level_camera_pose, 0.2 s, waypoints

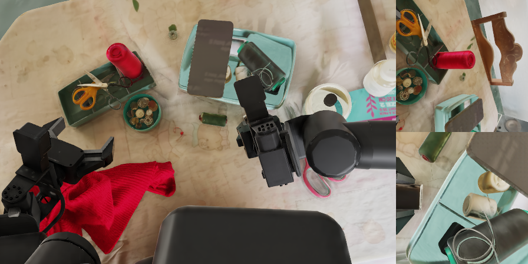R 9 841 155, -14 90 40, 95 0 31, 33. L -313 737 140, 30 59 75, 93 -2 -36, 107. Camera 864, -13 98 17, 99 13 0
R502710289486590540595500531033 L422684285530559575593498464107

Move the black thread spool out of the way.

R502709288486590540595501531000
